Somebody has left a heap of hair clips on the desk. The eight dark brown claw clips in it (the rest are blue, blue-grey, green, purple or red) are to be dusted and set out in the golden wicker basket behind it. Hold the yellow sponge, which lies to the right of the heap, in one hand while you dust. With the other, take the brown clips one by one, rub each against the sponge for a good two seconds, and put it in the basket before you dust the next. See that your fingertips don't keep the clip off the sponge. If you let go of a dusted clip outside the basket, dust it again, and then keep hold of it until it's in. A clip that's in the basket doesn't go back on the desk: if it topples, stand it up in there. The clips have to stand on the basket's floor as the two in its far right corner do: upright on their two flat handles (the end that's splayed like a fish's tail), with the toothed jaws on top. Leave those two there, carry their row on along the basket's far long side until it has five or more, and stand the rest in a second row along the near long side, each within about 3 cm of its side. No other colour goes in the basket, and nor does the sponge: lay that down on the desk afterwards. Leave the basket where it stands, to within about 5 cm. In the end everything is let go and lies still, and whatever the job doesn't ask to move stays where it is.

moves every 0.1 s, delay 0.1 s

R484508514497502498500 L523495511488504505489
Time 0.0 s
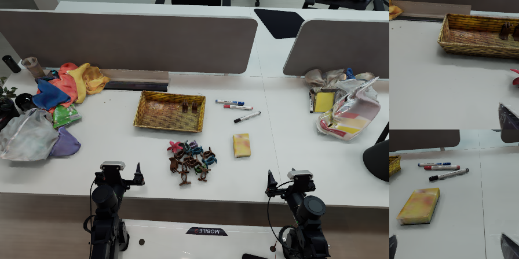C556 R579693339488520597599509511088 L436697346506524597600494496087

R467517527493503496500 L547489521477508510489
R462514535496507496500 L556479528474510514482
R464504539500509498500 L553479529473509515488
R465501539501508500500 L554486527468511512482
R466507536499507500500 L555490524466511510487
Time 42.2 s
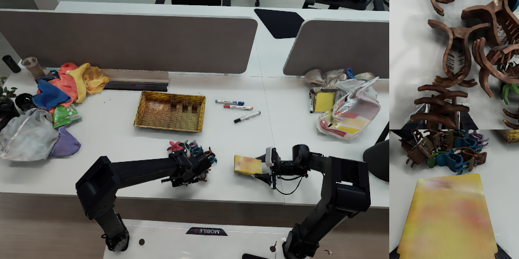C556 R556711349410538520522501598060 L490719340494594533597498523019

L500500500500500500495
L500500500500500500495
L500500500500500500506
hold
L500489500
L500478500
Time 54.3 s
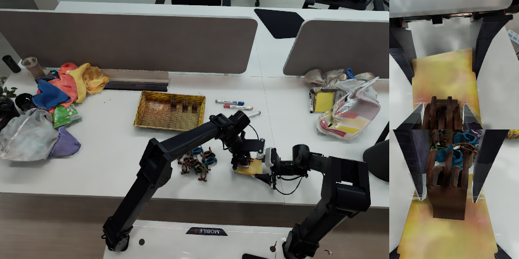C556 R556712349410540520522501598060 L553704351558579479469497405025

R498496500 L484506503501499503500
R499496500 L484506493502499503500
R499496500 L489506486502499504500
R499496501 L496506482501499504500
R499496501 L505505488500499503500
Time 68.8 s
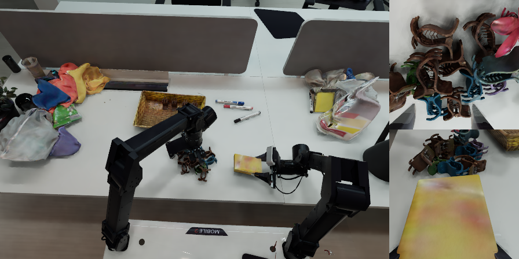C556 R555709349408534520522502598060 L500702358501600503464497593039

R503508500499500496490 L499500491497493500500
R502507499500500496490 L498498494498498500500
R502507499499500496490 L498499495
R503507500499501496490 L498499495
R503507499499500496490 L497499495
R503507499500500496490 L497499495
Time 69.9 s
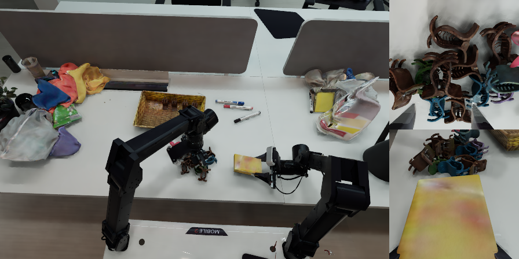C556 R555709349408534520522501598060 L500702356501600501456499590039

R503507500499500496490 L498499495
R503507500499500496490 L498499496
R502508499499500496490 L498499496
R502508499499500496490 L498499496
R503508499500500496490 L498499496
R503508499500500496490 L498499496
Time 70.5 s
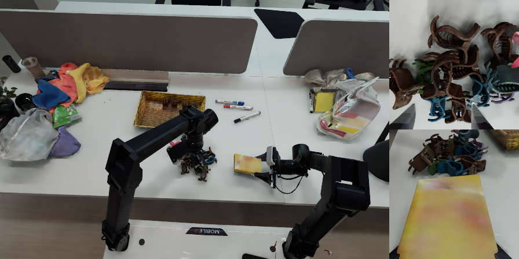C556 R555709349408534520521502598060 L500702355501600501456500590039

R502508500499500496490 L498500497
R502508500499501496490 L499500498
R503508499499501496490
R503507499500500496490
R503507500500500496490
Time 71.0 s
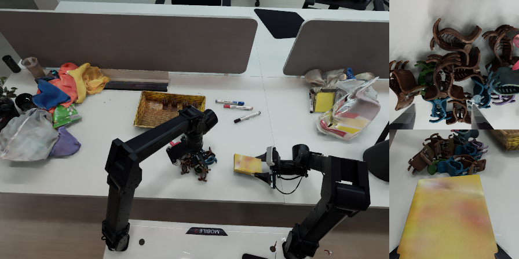C556 R555709349408534520522502598060 L500702355501600500456500590039

R503507500499500496490
R503507500499500496490
R503507500499500496490
R503507499499500496490
R503507500499500496490
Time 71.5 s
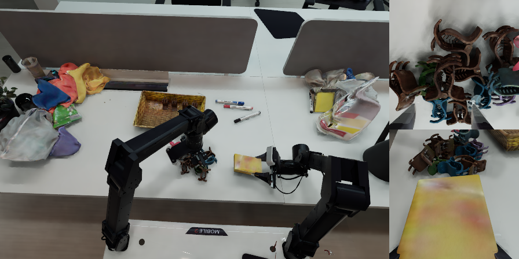C556 R555709349408534520521502598060 L500702355501600500455500590039

R503508500499500496490 L498515499499500502500
R503508500500501496490 L497530498499500503500
R502508499500501496490 L498533500
R503508499499500496490 L500530503
R503507500499500496490 L501521504
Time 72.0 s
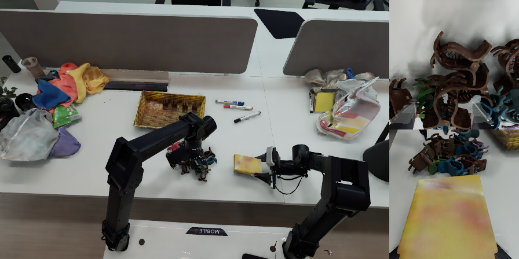C556 R555709349408534520522501598060 L499712353499600498455501590039

R503507500499500496490 L501515504
R503507500499500496490 L500508504
R503507499499500496490 L499505503
R503508499499500496490 L499503502500500501495
R502508499499500496490 L499503502500500501495
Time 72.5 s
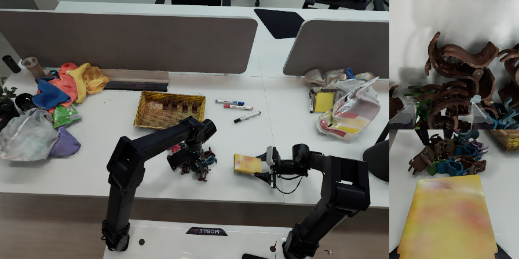C556 R555709349408534520521502598060 L499715353499600499455501589038

R503508500499501496490 L499503502500500501493
R503508500500501496490 L499503502500500501493
R503508500500500496490 L499503502500500501493
R503507500500500496490 L499502501
R503507500499500496490
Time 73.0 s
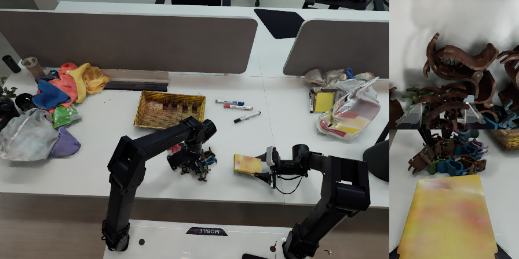C556 R555709349408534520522501598060 L499716354499600499455501589027

R503507499499500496490
R503507499499500496490
R502508499499500496490
R503508500499501496490 L500500501501500500495
R503508500499501496490 L500500500500500500495
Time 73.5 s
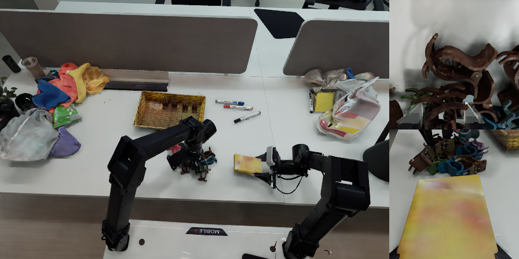C556 R555709349408534520521502598060 L499716354499600499455500589025

R503507500499500496490 L500500500500500500493
R503507500500500496490 L500500500500500500493
R503507499500500496490 L500500500500500500493
R503508499499500496490 L500500500500500500493
R502508499499500496490 L500500499500500500495
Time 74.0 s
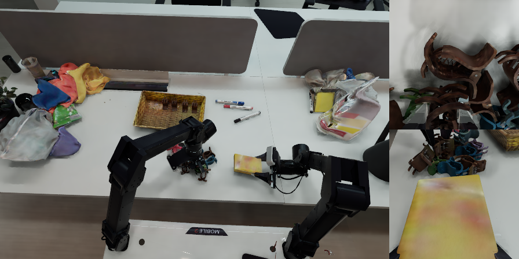C556 R555709349408534520521501598060 L499716354499600499455500589019

R503507500499500496490 L500500500500500500495
R503508500499500496490 L500500500500500500506
R503508500499501496490
R503508499499501496490 L500490500
R503508499500500496490 L500480500
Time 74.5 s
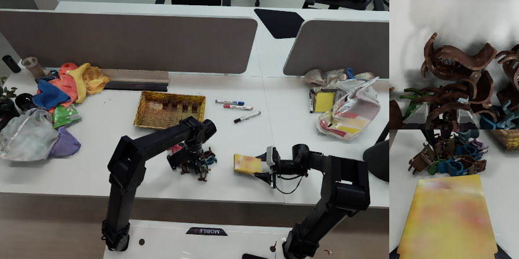C556 R555709349408534520522502598060 L499715354499600499455500589019

R503507500500500496490 L500471499
R502507500499500496490 L499467497
R503507500499500496490 L499472497
R503507500500500496490 L499479497
R503507499499500496490 L499489497
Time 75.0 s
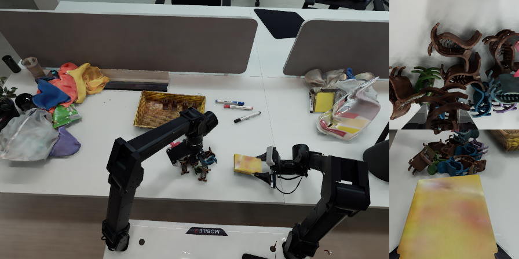C556 R555709349408534520521501598060 L499703355499600500455500589019

R503507499499501496490 L499495497
R502507499499501496490 L500498498
R503507500500500496490 L500498499
R503507500500500496490 L500498498
R503508500499500496490 L500498498
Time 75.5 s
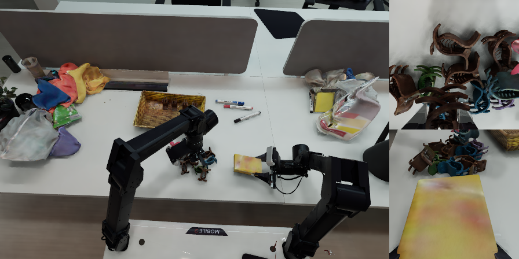C556 R555709349408534520522501598060 L499703355498600499455500589019

R503508500499500496490 L500498499
R503508500499500496490 L500498499
R503507500499500496490 L500498498
R503508499499500496490 L500498499
R503508499499501496490 L500498499
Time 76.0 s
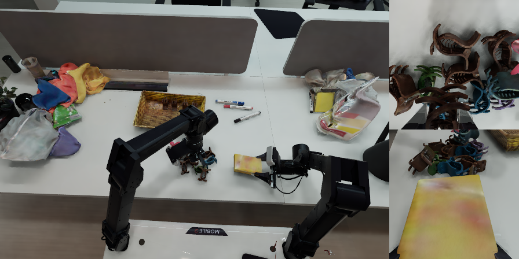C556 R555709349408534520521502598060 L499703354498600499455500589019

R503508500499501496490 L500498498
R503508500499500496490 L500498498
R503507500500500496490 L500498499
R503507500500500496490 L500498499
R503507500499500496490 L500498498
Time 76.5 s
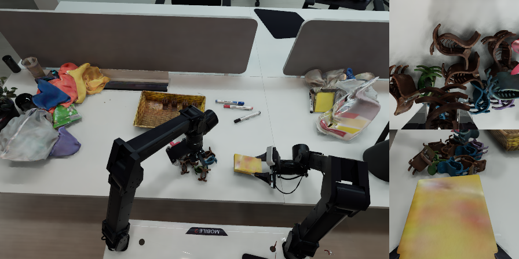C556 R555709349408534520521502598060 L499703354498600499455500589019

R503507499499500496490 L500498499
R503508499499500496490 L509496499505518499500
R502508499499501496490 L517495499511535499500
R502508500499501496490 L524494499516545500500
R503508500500500496490 L524493502518547501500
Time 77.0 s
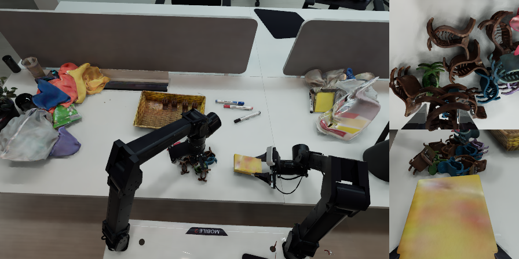C556 R555709349408534520522502598060 L504702353501600509486491599019

R503507500500500496490 L523493503520546503500
R503507500499500496490 L523493504522545505500
R503507500499500496490 L524492504525543507500
R503507499499500496490 L525492505527542508500
R503508499499500496490 L525491506529539511500
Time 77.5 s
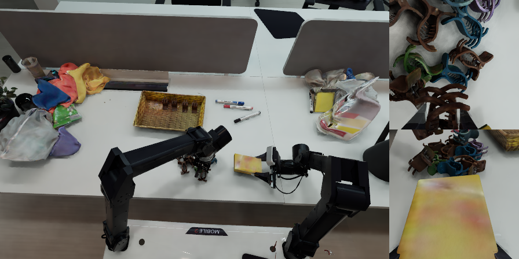C556 R555709349408534520521502598060 L514701352510593536553464577019

R503508500499500496490 L525490507531536512500
R503508500499500496490 L525489506534533514500
R503508499500501496490 L526487506536530514500
R503508499499501496490 L528485506537526515500
R503507500499500496490 L529483507539522515500
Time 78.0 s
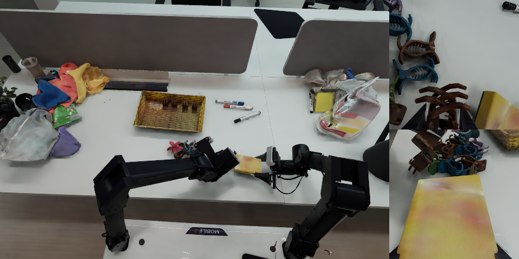C556 R555709349408534520522502598060 L524701352521570569588456518019

R503506500500500496490 L531482506541518515500
R503507500500500496490 L532484505542514514500
R503508499499500496490 L536482504542510513500
R503508500499500496490 L539478503543507513500
R503508500499501496490 L537484501539504513500
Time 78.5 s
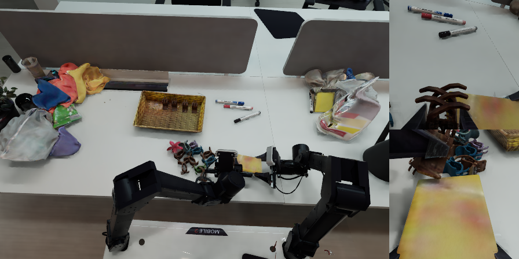C556 R555709349408534520521502598060 L538699353530529591595478476019

R503508500499501496490 L533490500534502514500
R503507499499500496490 L518498500521500508500
R502507500500500496490 L506504500510500502500
R503507500500500496490 L500505500504500499500
R503507500500500496490 L500505500
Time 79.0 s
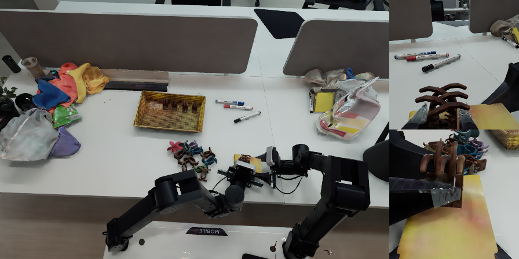C556 R555709349408534520522502598060 L549701353532500595595502468019

R502505500500500497490 L500504500
R502504500 L500504500
R501503500 L500503500
R501503500
R501502500 L499501500500500501532
